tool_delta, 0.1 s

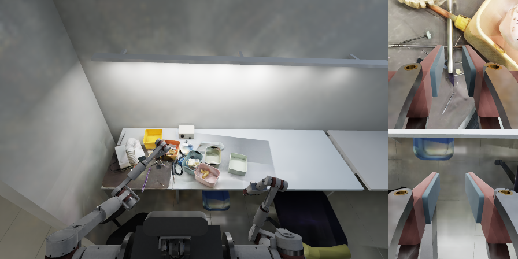R 372 1086 506, -2 97 24, 100 1 2, 28. L -222 1160 813, -8 96 28, 83 -9 55, 20. Camera 1217, 2 72 70, 100 -3 0

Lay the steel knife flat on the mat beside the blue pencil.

R500500500500500500501 L500499511500500501501
